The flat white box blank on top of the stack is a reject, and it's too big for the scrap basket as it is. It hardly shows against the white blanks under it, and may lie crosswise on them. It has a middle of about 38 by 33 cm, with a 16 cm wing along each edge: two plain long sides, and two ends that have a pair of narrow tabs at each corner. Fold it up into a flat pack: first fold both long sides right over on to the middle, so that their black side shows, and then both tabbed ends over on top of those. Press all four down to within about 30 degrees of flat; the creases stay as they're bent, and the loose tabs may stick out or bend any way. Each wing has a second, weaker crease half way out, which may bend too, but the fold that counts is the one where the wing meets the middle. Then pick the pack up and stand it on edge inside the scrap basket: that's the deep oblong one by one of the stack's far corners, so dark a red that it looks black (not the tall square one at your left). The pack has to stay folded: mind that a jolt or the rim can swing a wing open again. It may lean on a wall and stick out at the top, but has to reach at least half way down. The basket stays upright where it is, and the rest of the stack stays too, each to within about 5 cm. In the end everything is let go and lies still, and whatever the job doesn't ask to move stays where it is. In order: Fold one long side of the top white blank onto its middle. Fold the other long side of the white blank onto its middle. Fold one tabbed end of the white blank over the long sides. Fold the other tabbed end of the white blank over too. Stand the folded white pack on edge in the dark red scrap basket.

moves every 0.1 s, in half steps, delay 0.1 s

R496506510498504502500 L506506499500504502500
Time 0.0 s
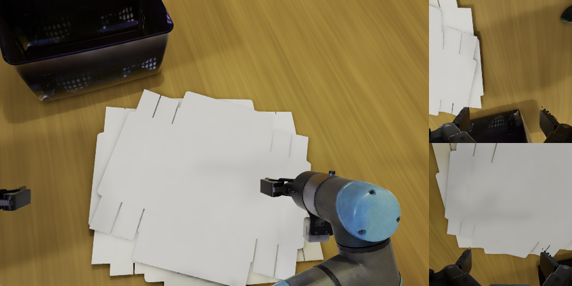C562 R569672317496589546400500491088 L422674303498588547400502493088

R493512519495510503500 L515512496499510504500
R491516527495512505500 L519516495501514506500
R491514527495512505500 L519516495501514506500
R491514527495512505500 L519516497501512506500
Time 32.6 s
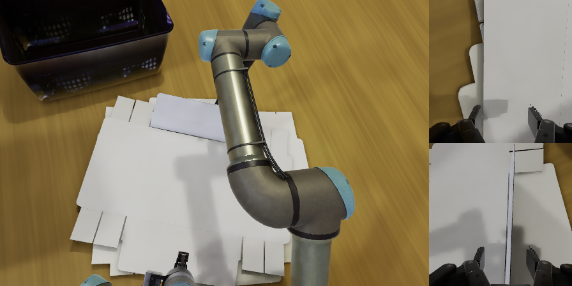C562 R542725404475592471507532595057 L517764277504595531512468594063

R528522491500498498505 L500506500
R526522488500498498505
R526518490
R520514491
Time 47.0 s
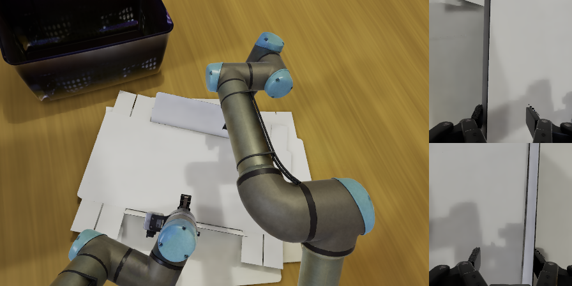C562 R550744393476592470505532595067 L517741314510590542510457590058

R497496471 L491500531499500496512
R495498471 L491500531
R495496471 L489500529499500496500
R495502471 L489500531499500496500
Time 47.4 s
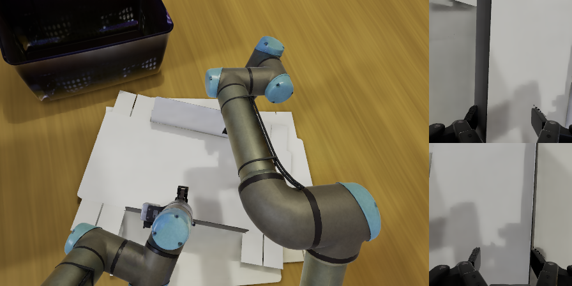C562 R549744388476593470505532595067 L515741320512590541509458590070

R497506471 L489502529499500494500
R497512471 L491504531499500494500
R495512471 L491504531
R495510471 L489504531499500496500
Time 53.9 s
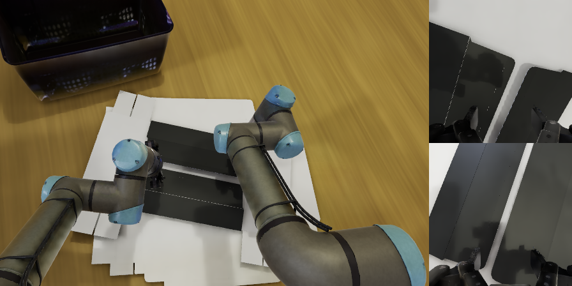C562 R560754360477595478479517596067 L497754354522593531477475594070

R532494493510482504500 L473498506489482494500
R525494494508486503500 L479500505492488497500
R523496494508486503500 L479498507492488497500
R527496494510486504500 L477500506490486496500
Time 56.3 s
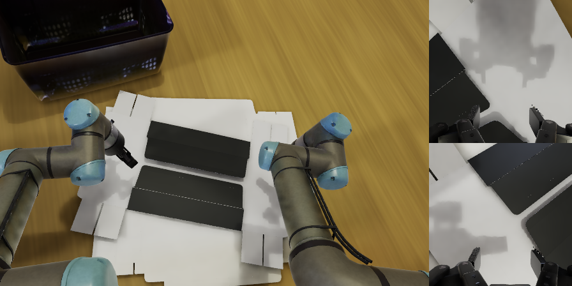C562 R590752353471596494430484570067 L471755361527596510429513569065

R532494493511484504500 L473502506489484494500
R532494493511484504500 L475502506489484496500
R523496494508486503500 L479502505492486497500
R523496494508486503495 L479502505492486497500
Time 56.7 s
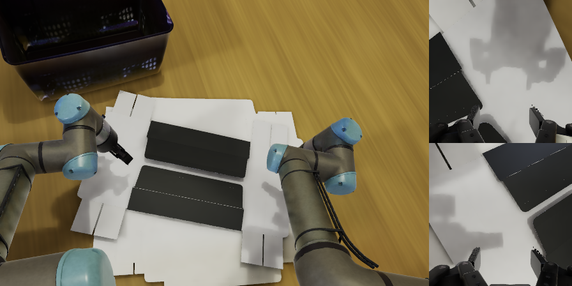C562 R595752352469595497424478561067 L466755362529596507423519561065

R525496494508486503495 L477502504491486494500
R532496493510484504495 L473500506489484494500
R532496493510482504500 L472500507489484494500
R523496496508486503500 L481500505492488497500
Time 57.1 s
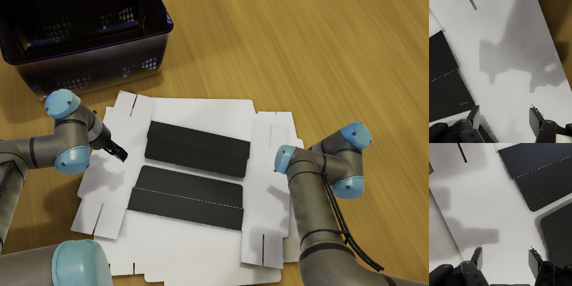C562 R600751351468595499419473552062 L462755363531595504418525552065

R523496496508486503500 L479502505492488497500
R525496496508486503500 L479502505491486494500
R532496493510484504500 L473502506489482494500
R532496493510484504500 L475502506489482494500
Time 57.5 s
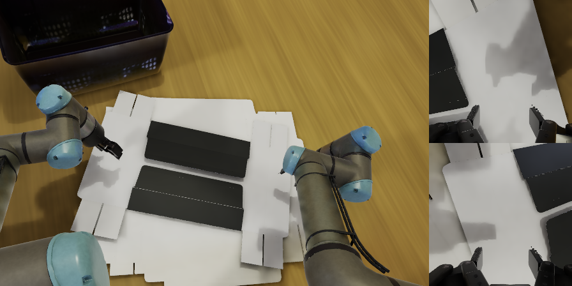C562 R605751350465594501415469543062 L458755364534594501415530543065

R523498494508486503500 L479502505490488496500
R523498496508488503500 L481502505492488497500
R521498495508488503500 L481500505492488497500
R525496496508486503500 L479500505492486497500
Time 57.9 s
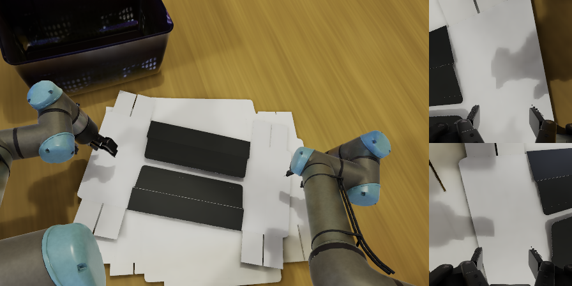C562 R610751348463593502413465534062 L454756365536593499412534534065

R521496497508488503500 L481500505493490495500
R521496497506490501500 L483502503492490497500
R519498497506490501500 L485502504492490497500
R515498496504492501500 L488502502494492497500
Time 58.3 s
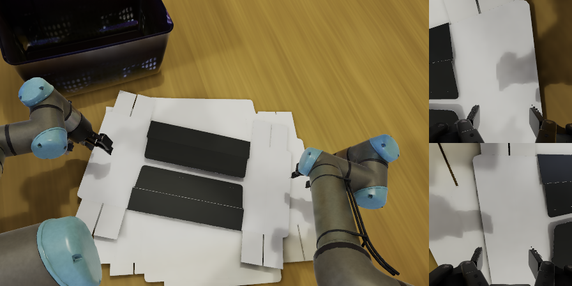C562 R613750348462592504411462526062 L451756366538593498411537526065

R513498496504492503500 L488502502496494497495
R511498498504494503500 L489500502496494497495
R512498498504492501500 L489500502494494497500
R511498498504494501500 L492500501494494497500
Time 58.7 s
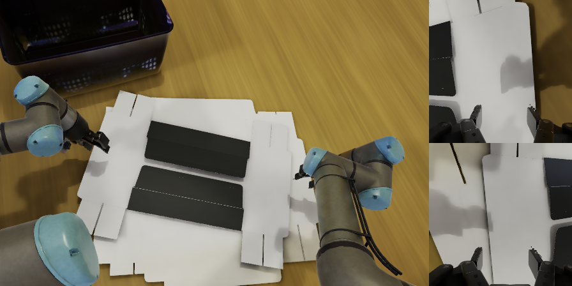C562 R615750347460592504411461522062 L449756367539592497411539522060

R511498498504494501500 L492500501496494499500
R508498499 L494500501498494500500
R508498499502496500500 L491500503498496500500
R508498499502496500500 L491500503498496498500
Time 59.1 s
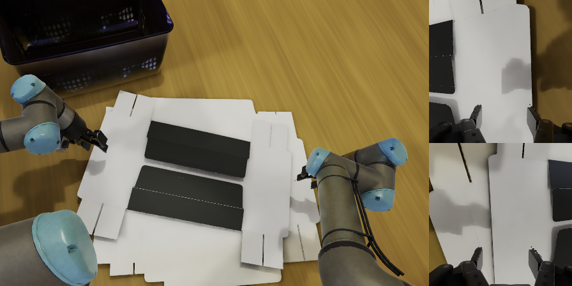C562 R617750347460591504410460519062 L447756367540592496410540518060

R508498499502496502500 L494502501
R506498499502496502500 L496502499496496497500
R504498499 L496502499
R504498499502496500500 L496500501
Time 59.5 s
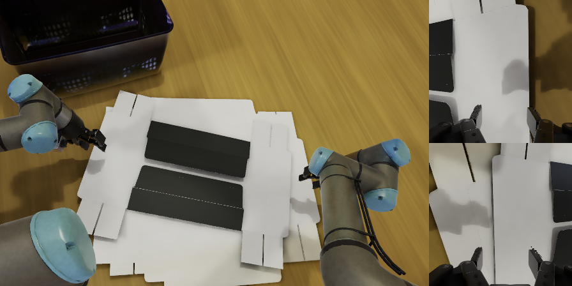C562 R618750346459591504410459516062 L446756367541591496410541516060

R506498499 L496500501498496500500
R506498499502496500500 L496500501
R506498499 L496500499
R504498501502496500500 L496500501498498498500
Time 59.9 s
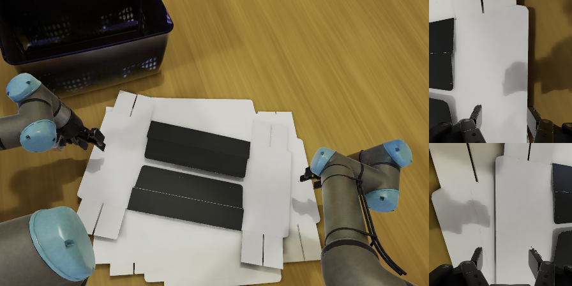C562 R619750346459591504410458514062 L445756367541591496410541514060

R506498501 L496500501
R504500499504496501500 L494500501496496497500
R506498499 L494500499
hold
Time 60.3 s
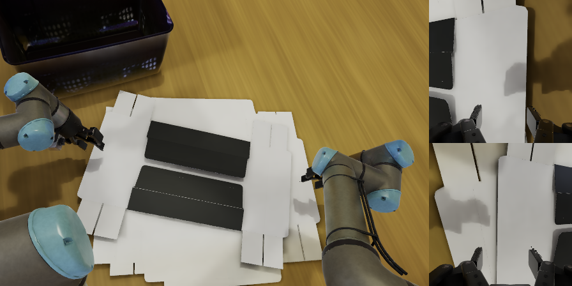C562 R620750346458591505410458512062 L444756368542591495410543512060

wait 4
L501510494
L502520486
L503528480
L503528480500502500500
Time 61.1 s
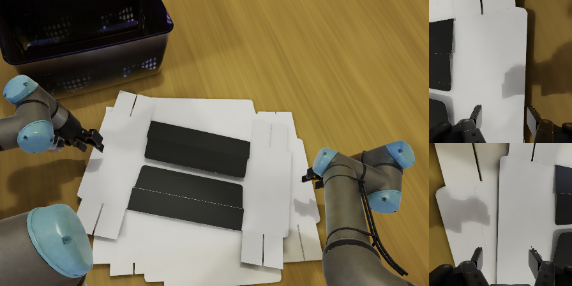C562 R621750346458591505410458511062 L445759366543590495410543511060

L503524482
L502526488
L503530494
L502528498
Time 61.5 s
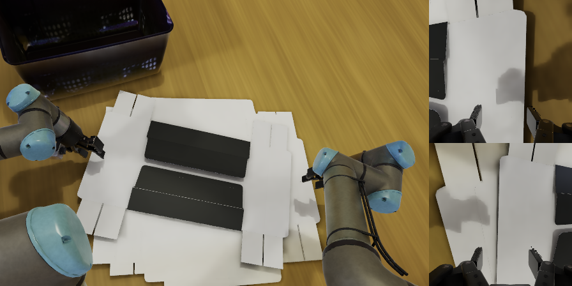C562 R621750346458591505410458511062 L445764363542590495410543512060

L505528497
L507530497
L507526497
L517514497
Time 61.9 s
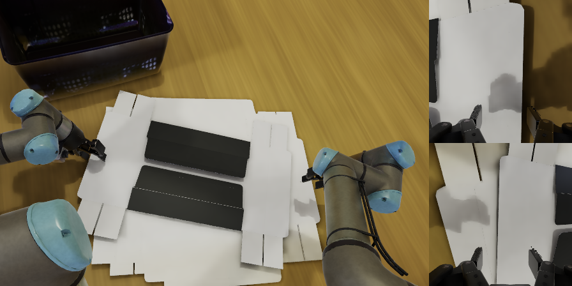C562 R621750346458591505410458511062 L446768363542590495410543512060

L525504496
L525490496
L517476497500500498500
L515462496
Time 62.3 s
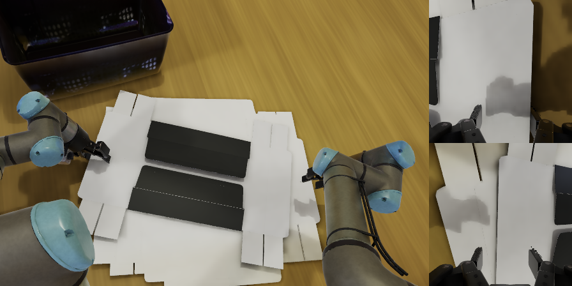C562 R621750346458591505410458511062 L449768362543590494411543512060

L518458499499502496500
L523452498499502494500
L527448496499500492500
L527460496501500496492
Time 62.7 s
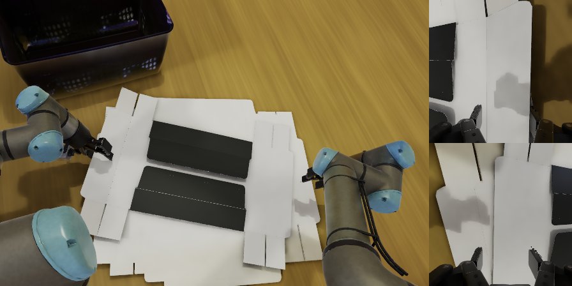C562 R621750346458591505410458511062 L452761362546589493412546512060

L522476500500500498492
L518490499502500500493
L514490498
L511498498502500500472
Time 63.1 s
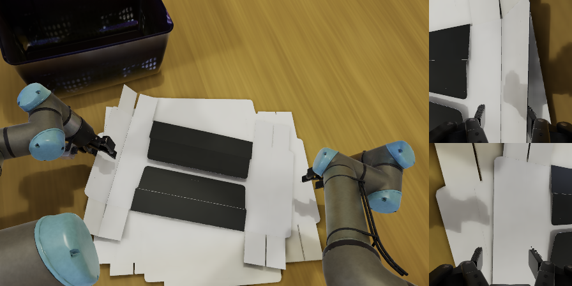C562 R621750346458591505410458511062 L456757362547588494413547512052

L506506499500500500472
L504510499500500500474
L504512499500500500491
L504510499
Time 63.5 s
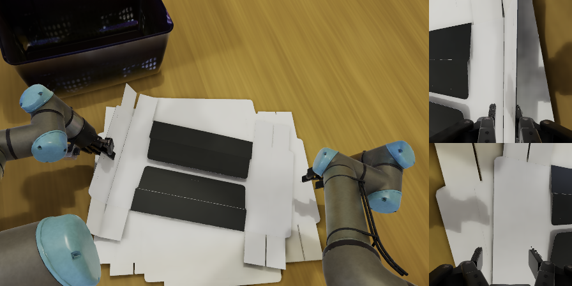C562 R621750346458591505410458511062 L457758362547588494413547512024

L504510499
L504508499
L504508499
L504508499
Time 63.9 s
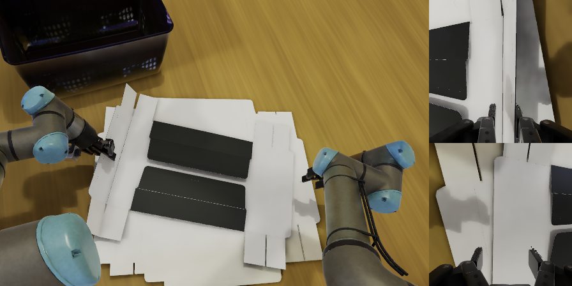C562 R621750346458591505410458511062 L458759362547588494413547512024

L502508498
L502508498
L502506498
L502506498
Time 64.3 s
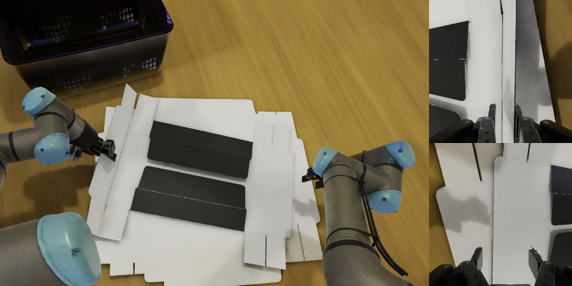C562 R621750346458591505410458511062 L458761362547588494413547512024

L504506499
L504506499
L504506499498500500488
L504504499498500500488
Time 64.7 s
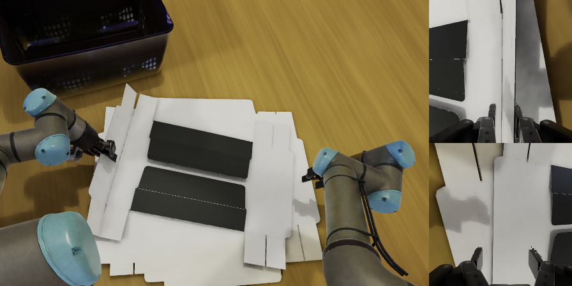C562 R621750346458591505410458511062 L458761362547588494413547512023

L506504499500500500477
L506502499500500500488
L504502499500500500489
hold
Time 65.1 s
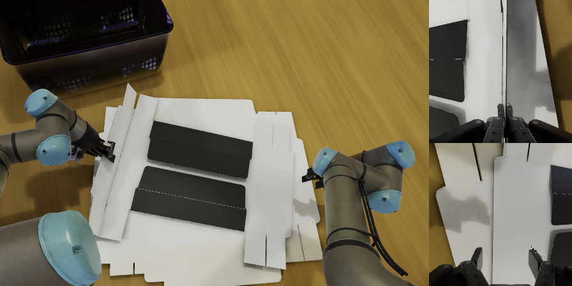C562 R621750346458591505410458511062 L459762361547588494413547512003

hold
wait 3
L506490499
L511478498502500502497
L512468498
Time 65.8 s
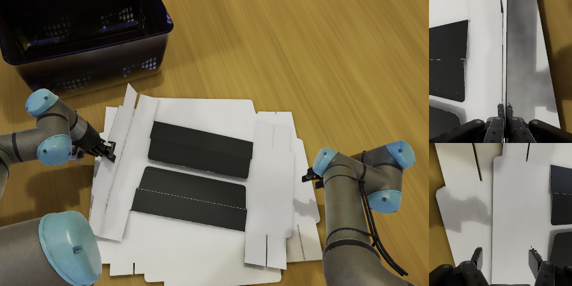C562 R621750346458591505410458511062 L460761361547588493413547512003

L511466498501500504497
L509472497
L510472500
L510470500501500504497
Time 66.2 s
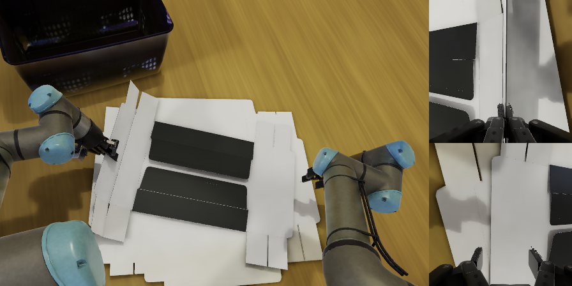C562 R621750346458591505410458511062 L462756361545589494412546512003

L510466500
L511466498501500506497
L508470499
L510470500501500506497
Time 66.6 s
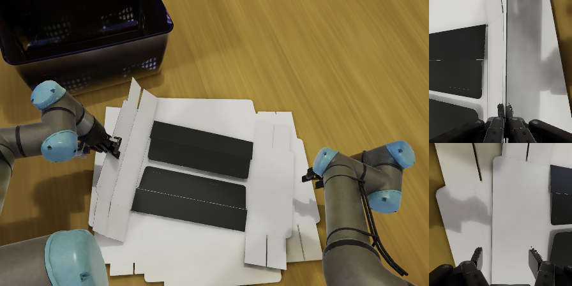C562 R621750346458591505410458511062 L464750360543590494411543512003

L508470499
L512468500501500506497
L510466500501500506497
L512468500503500509497
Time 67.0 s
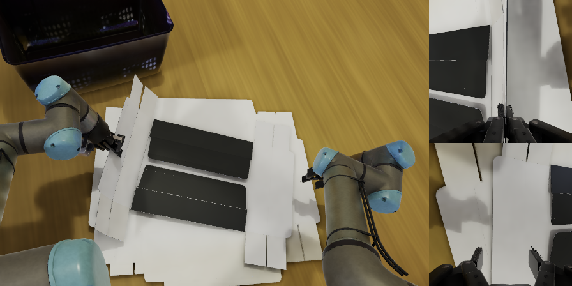C562 R621750346458591505410458511062 L466745360540592494409540512003

L511468498503500507497
L510468500501500506497
L510466500501500506497
L510466500501500506497
